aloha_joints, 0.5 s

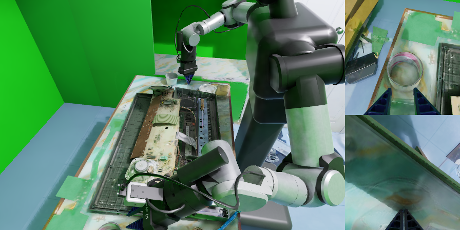R joints -42 -75 51 -100 -79 71 -4, 317 -337 12, 0 0 -100, -79 -61 0, 4. L joints 7 40 39 -115 46 68 87, 390 543 168, 76 20 -62, 26 -97 0, 27. Camera 253 709 702, 11 -73 -68, -99 -16 0
[0.123, 0.701, 0.688, -2.004, 0.804, 1.190, 1.525, 0.26, -0.730, -1.315, 0.887, -1.751, -1.375, 1.239, -0.065, 0.04]

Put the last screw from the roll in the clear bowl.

[0.123, 0.701, 0.688, -2.004, 0.804, 1.190, 1.525, 0.27, -0.711, -1.452, 0.861, -2.030, -1.398, 1.263, -0.006, 0.00]
